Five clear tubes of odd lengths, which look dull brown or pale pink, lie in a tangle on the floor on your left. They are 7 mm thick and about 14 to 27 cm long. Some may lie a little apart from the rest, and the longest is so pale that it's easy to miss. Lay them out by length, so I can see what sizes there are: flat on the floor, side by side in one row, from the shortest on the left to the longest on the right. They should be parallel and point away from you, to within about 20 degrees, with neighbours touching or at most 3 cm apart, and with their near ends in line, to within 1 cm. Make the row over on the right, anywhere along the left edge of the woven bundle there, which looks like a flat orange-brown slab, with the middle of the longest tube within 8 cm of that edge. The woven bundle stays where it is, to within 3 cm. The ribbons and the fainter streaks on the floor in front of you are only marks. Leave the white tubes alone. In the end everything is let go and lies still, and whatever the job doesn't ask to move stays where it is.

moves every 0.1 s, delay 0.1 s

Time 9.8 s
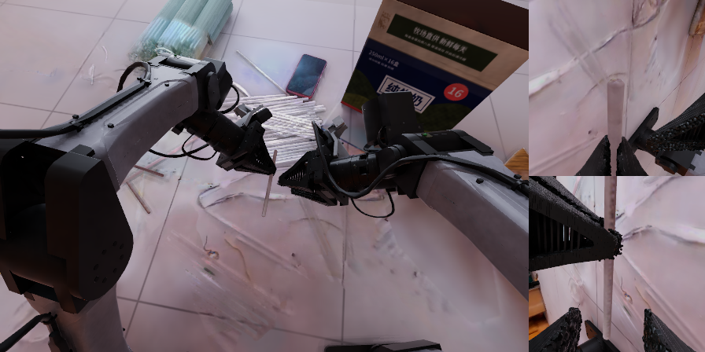C564 R512606296420559512559581493040 L508607306575562476562422489006

R480507504499500505500 L506494507500497494500
R486504501499500504500 L506495506500498494500
R491503499498499503500 L506495505500499494500
R494502498498499503500 L504496504500499495500
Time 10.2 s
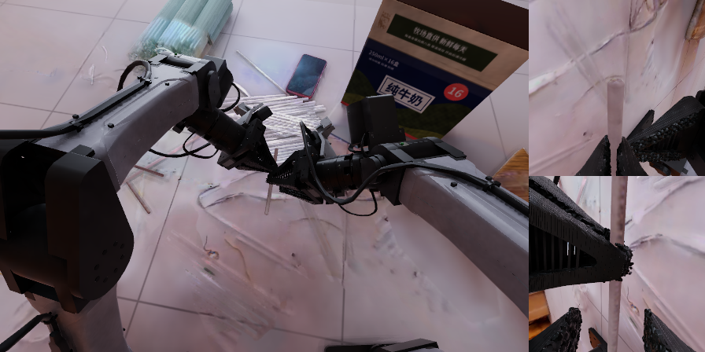C564 R507608298419557513557582493040 L508607306576561477561421492006

R495502497498499502500 L503498504501499496500
R495502497498499502500 L502498503
R496502496498498502500
R496503496498498502500
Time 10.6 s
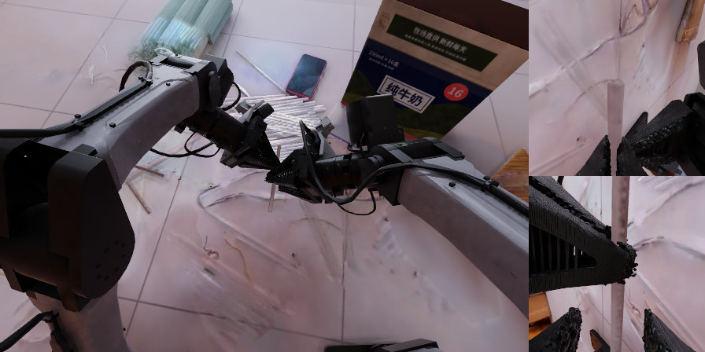C564 R507608299419557513557582493040 L510606308578558478558419491006

R497502496498498502500 L499501498
R497500496 L498501498
R498499498 L498501498
L499501498
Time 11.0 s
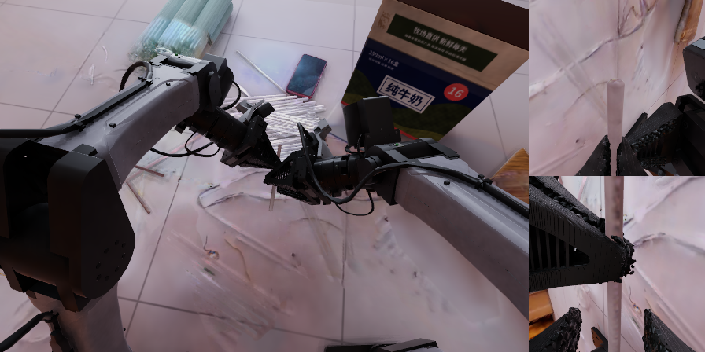C564 R506609298418556511555583492040 L510605308579558478557419491006

L499501497
L499501497
L499501498
hold
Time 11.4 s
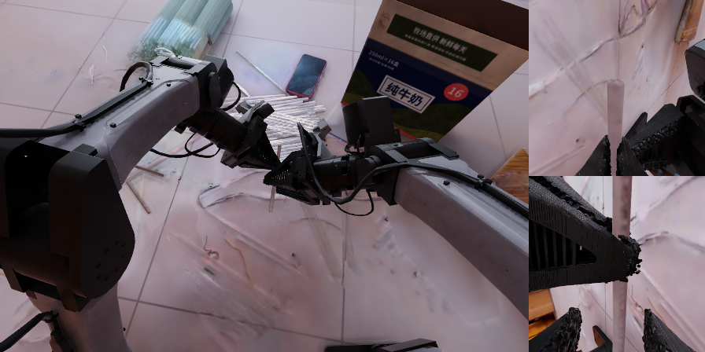C564 R506609298418555511555583492040 L510606308579558478558419492006

hold
hold
R501500500501500500465
R501500500501500500465
R501500500500500500483
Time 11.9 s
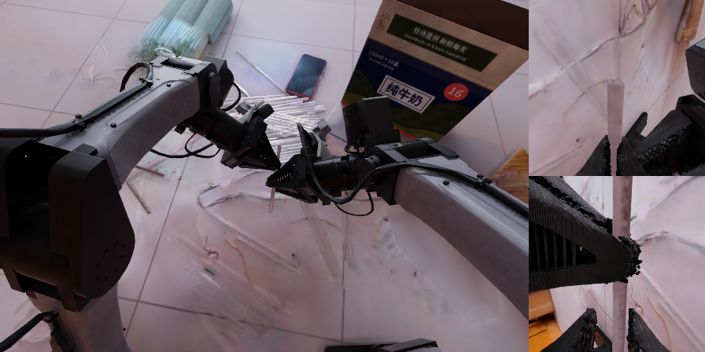C564 R506609298418556511555583492014 L510606307579558478558419492006

R499497501
R499497501
R499497501
R499497501501500500505 L499499500500501501521
R499497501 L498499500500500501521
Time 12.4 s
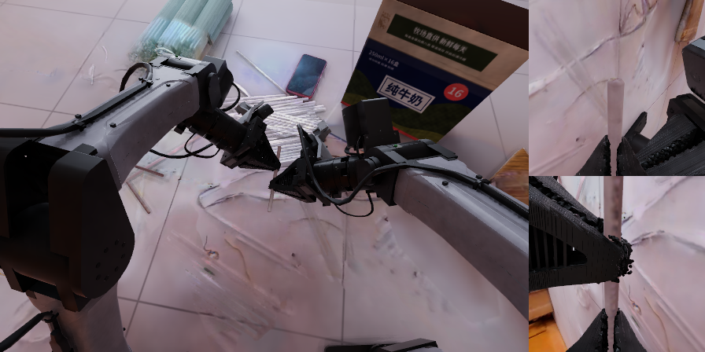C564 R506609297418556511555583492006 L510606307579558478558419492009

R508498498 L491493503500500501514
R516498496 L484488505
R534499490500501498500 L468482509499497505500
R550501483499501496500 L452482513498493508500
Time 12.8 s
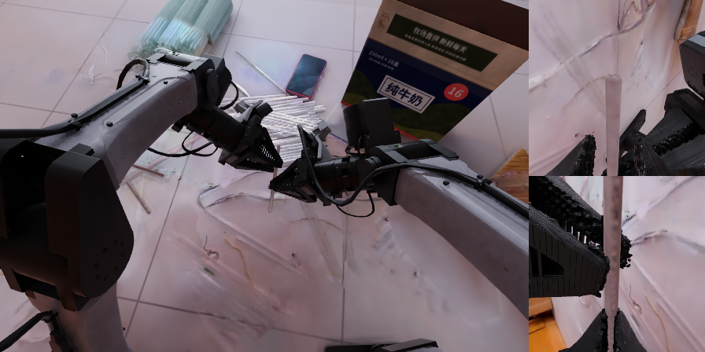C564 R507609297417555511555584494006 L508604308578558478558419492026

R568502474497501487500 L439492510490483519500
R576500465496499480500 L434500505483476529500
R583499460495497471500 L434505501479469535500
R588499458495496464500 L434502501480465537500
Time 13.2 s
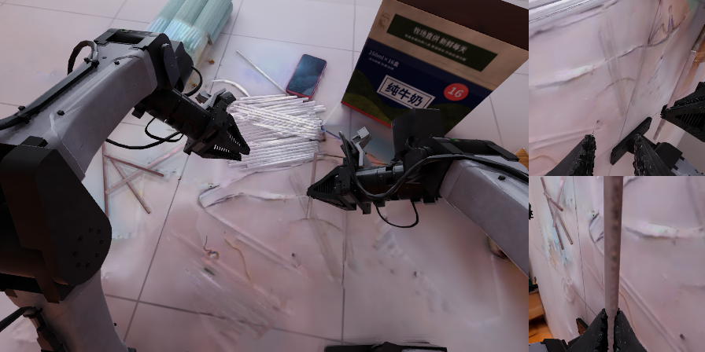C564 R527610294423562514561578490006 L491603313571569484571430510026

R591502453493495460500 L432501502484460538500
R593504449490495458500 L430503503485456538500
R595504449489495458500 L428507503486454538500
R596503450488496457500 L427512503486452538500
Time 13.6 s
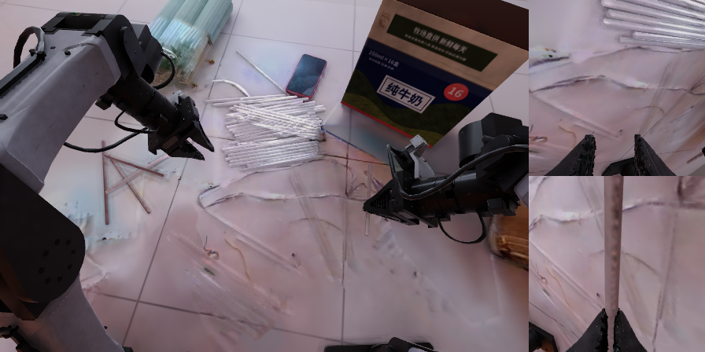C564 R554610287447584514583555489006 L474605316548588493579461547026

R595509451488496458500 L426516504491451537500
R594514452488496459500 L426517505496451536500
R578530459489497466500 L432523506501457532500
R563547466490497473500 L436528510506462528500
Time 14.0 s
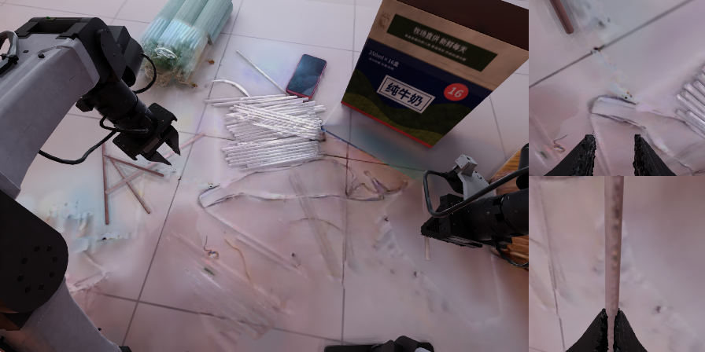C564 R579614277478597508596523487006 L456613317519598496559492580026

R541552476493497481500 L452534511507473521500
R531549487495498486500 L466535512508482515500
R523540493497499489500 L479527515508490510500
R519533495497501491500 L485520515508493508500
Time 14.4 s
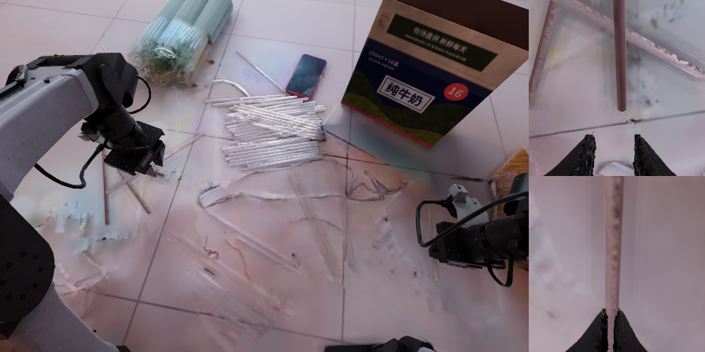C564 R588629271489599504599511490006 L445626317504600498539501592026

R517519494497502491500 L487510514507495506500
R515510492496502492500 L487507509504496506500
R513505490495502493500 L488503506503496505500
R510504487494502495500 L488503504502496505500
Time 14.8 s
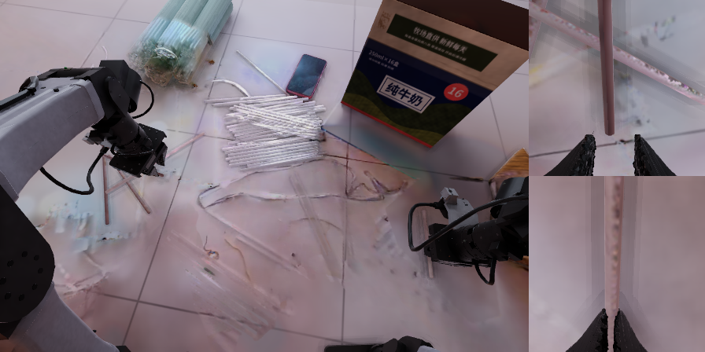C564 R590634273493600506599508491006 L444629320502600503537497593026

R508504485493502495500 L489503503501496505500
R508504484493503496500 L489503502501496505500
R507504486494503496500 L490502502501497504500
R505503489495502497500 L493502501500498503500
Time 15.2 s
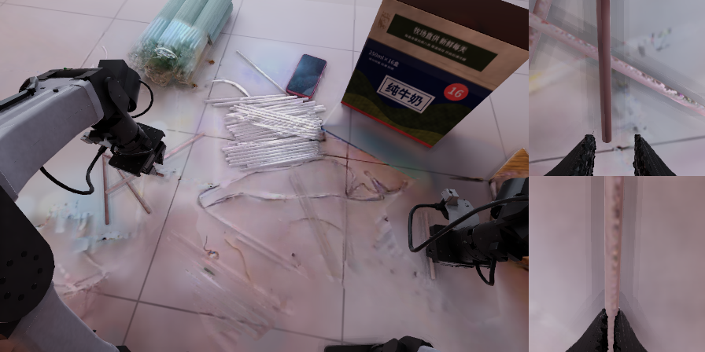C564 R591635271495600504599505490006 L442629321499600504535496594026

R503501493496501498500 L496501501
R501500496
R500500498
hold
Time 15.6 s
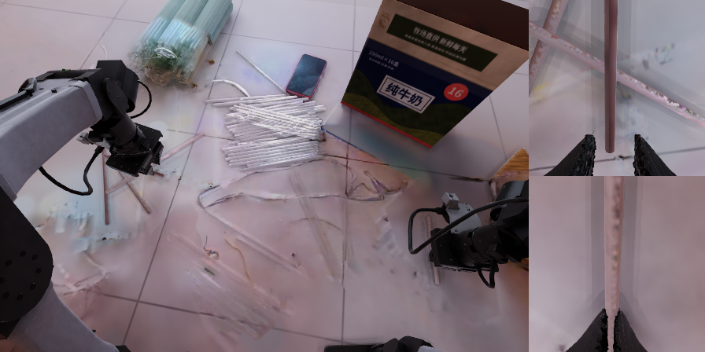C564 R592635270498600501599502490006 L441629321497600504534497594026

R498500499
R498499500
R498499500
R498499500
R498499500
hold
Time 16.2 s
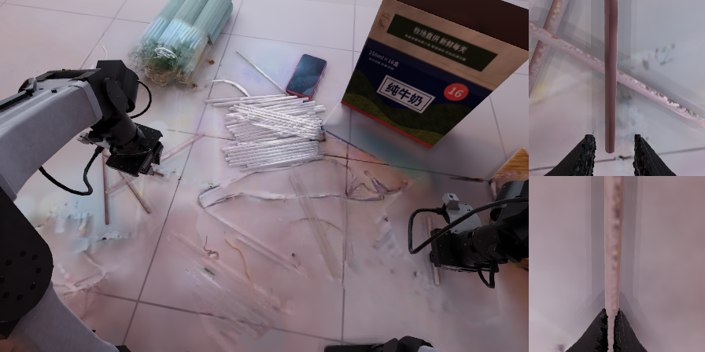C564 R592635270498600501599502489006 L441629321497600504534497594026

hold
hold
hold
hold
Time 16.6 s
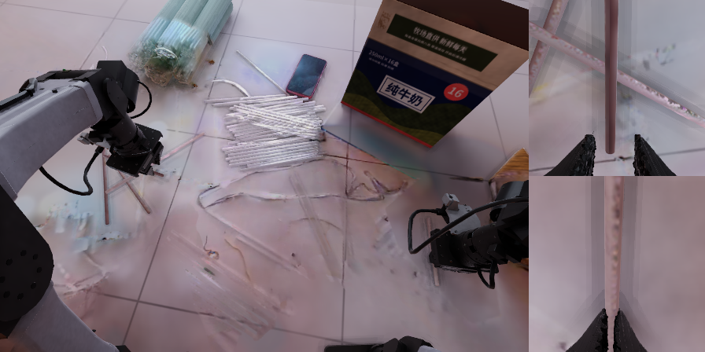C564 R592635269497600500599503489006 L441630321497600504534497594026

hold
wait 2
R501499501501500500514 L499505499499501499500
R501499501501500500509 L496511498497501499500
R501499501501500500505 L497516498496501499500
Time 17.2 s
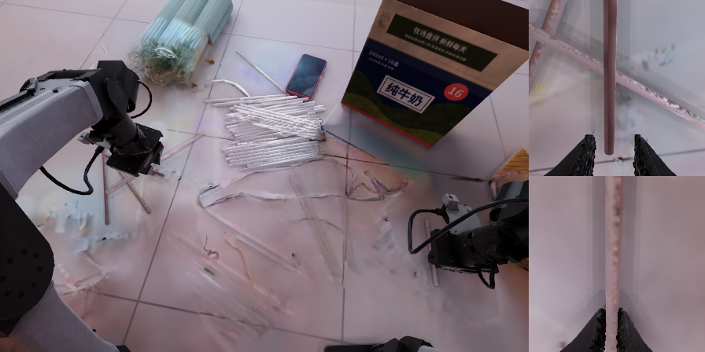C564 R592635269497600500599503489013 L441630321497600503534498594026

L497517498495501499500
L498510500
L498504501
hold
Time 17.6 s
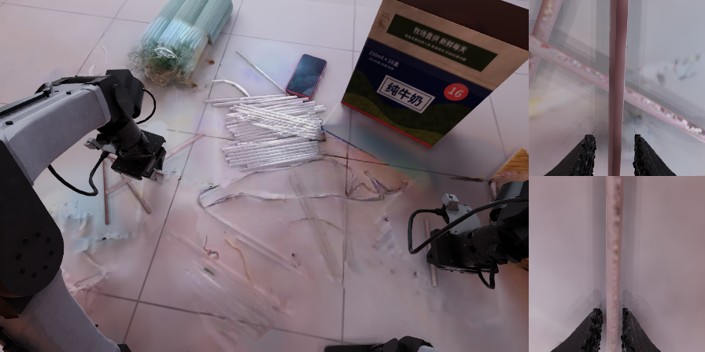C564 R592635269497600500599503489015 L440635320498600498534502594026

L498499500
L498499500
L498499500
hold
hold
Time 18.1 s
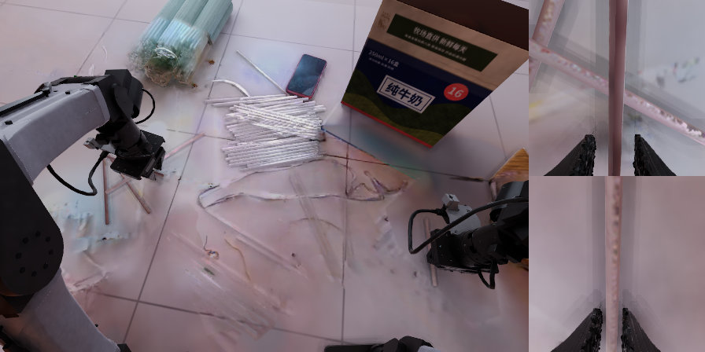C564 R592635269497600500599503489015 L440635320498600498534502594026

hold
hold
hold
hold
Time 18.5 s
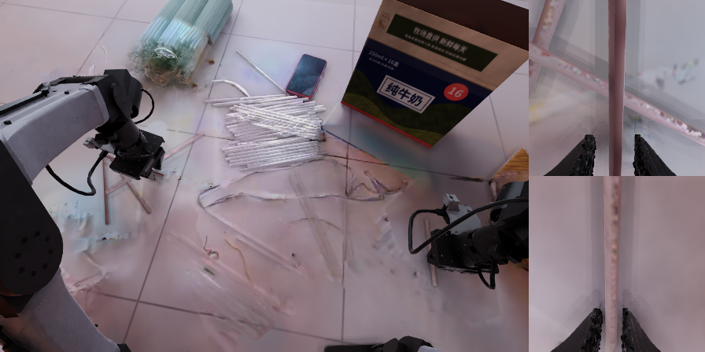C564 R592635269497600500599503489015 L439635320498600498535502594026

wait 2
L501499500500500500479
L501499500500500500479
L501499500500500500490
hold
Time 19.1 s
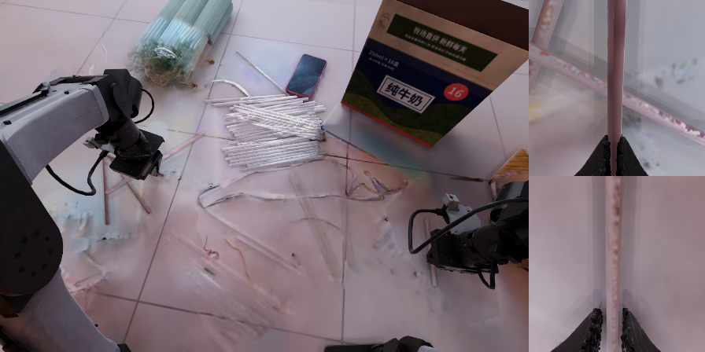C564 R592635269497600500599503489015 L440635320498600499535502594006

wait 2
R500491501 L501491499500500500505
R500482501 L501482499
R499467500500500500517 L501463499
R497456498500500501517 L501448497501501500500
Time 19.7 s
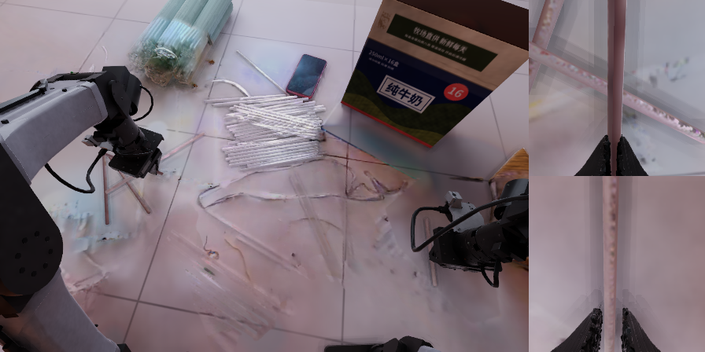C564 R593632270498600502599502489019 L439633321498600499535502594006

R484446498499500507509 L512434490507511497500
R472442498498500513500 L524425481513521494500
R450451501497500522500 L544436470519533489500
R433462504497500528500 L559456464523541485500
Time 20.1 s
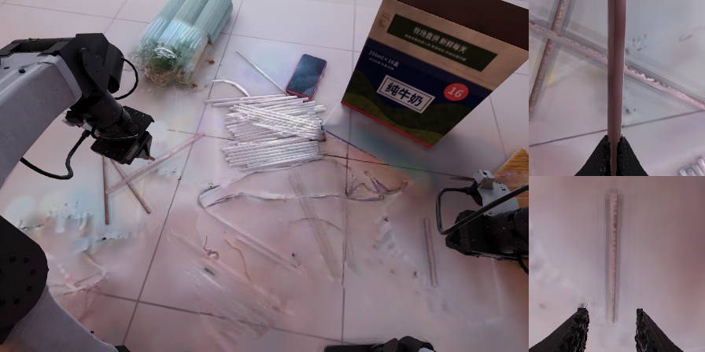C564 R593615274496600507599505489031 L442614321501600509543491590006

R417476507497500533500 L572485461522547481500
R413483510497501534500 L576499471523549477500
R413486514497502535500 L577501479525549473500
R415486518498503535500 L579497481526549469500
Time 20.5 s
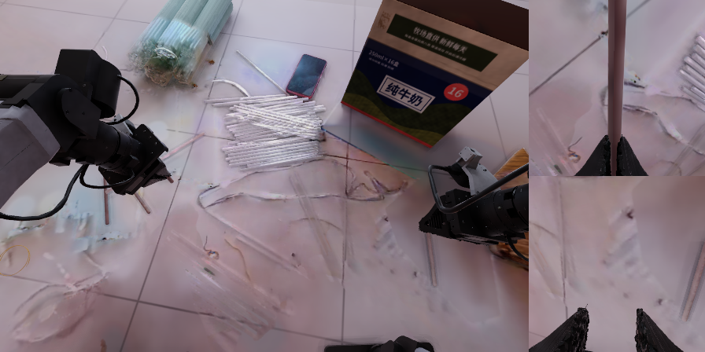C564 R572607279470595508595531494031 L461608304526595519572468562006

R416486521498504535500 L580492479524549466500
R417487522497504535500 L581489477522549463500
R418487524498504535500 L578489475518544464500
R420488527499504535500 L576492471513540467500
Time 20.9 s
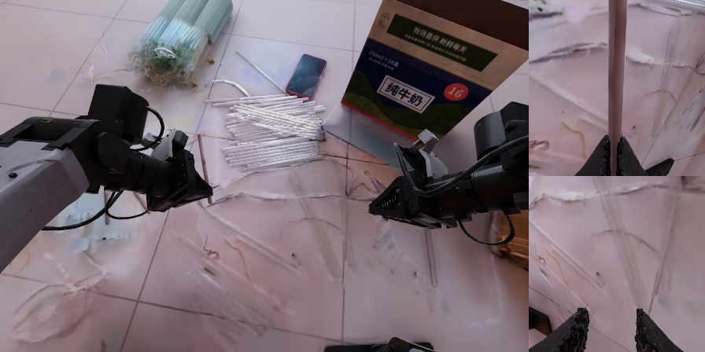C564 R549602285443581509581558496031 L482607294560579513576438521006

R422494527499504531500 L566497472508529475500
R423501525498503528500 L558499474505519481500
R431510521497503521500 L543498480504510487500
R439516520497504515500 L534497486504504491500
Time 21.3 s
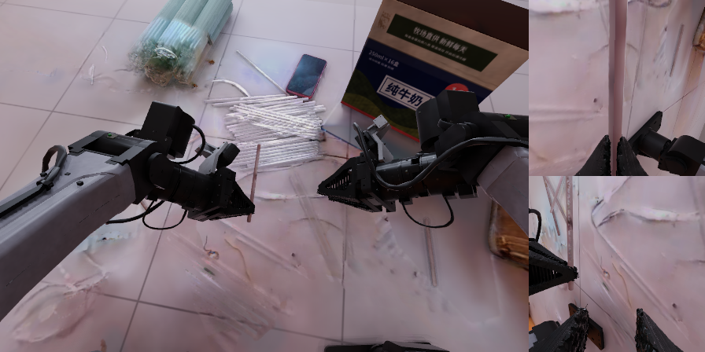C564 R523601292422562510562578498031 L501607284577564495563423495006

R451520518497504510500 L521494494503501493500
R459522516498504507500 L513492497503500494500
R469521513498504505500 L507491499503500494500
R475520510498503504500 L506492498503500495500
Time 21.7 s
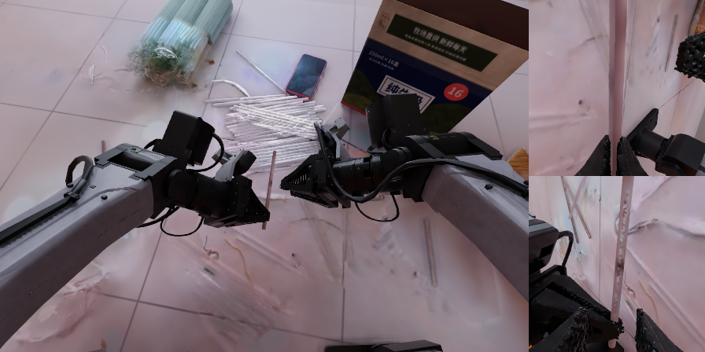C564 R512605295419558511557582495031 L505608283578562495562422495006

R483516507498502502500 L506492496503501495500
R489514505 L506492496503501495500
R493512502 L505493496502501495500
R495513500 L504496497501501497500
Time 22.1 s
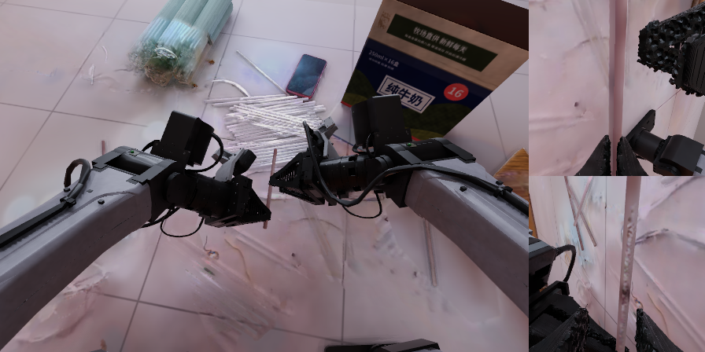C564 R508606297418556512555583494031 L506606283579561496560420493006

R495513499 L502499498
R495513499
R496512498
R498508499
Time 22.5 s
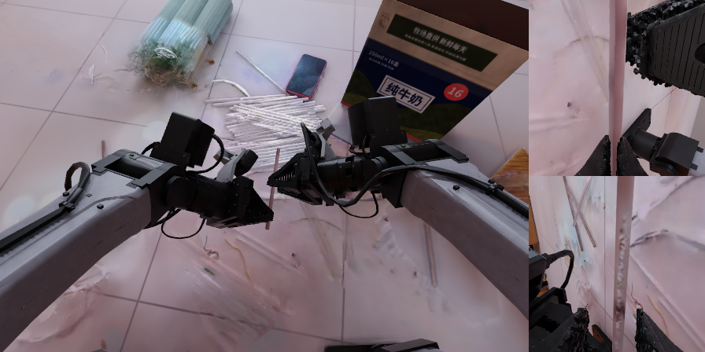C564 R507608297418556512555583493031 L506606282581559496558419492006

R499503500
hold
hold
hold
